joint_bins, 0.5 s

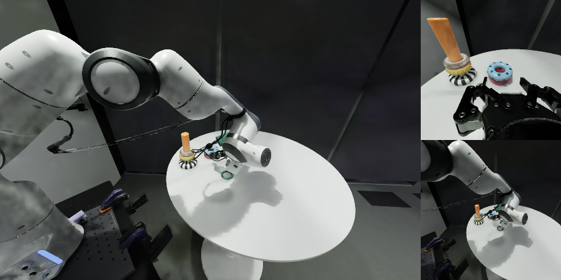R joints -19 55 -3 -85 69 102 41, 677 -28 66, 20 88 -42, 98 -22 0, 88. Camera 187 -487 513, 60 63 -49, 72 -70 -2

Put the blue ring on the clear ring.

134 137 133 142 122 125 134 255
